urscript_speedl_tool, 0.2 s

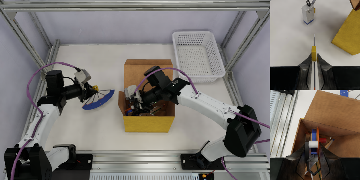R -8 762 352, -79 59 -17, -23 -2 97, 24. L -192 762 457, 77 36 52, 56 -1 -83, 8. Camera 954, -1 86 51, 100 1 0

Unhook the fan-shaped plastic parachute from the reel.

speedl(in_tool([-0.012, -0.001, 0.006, 0.00, -0.03, 0.02]), a=5) # right
rq_move(255) # right
speedl(in_tool([0.000, 0.000, 0.000, 0.00, 0.00, 0.00]), a=5) # left
rq_move(255) # left
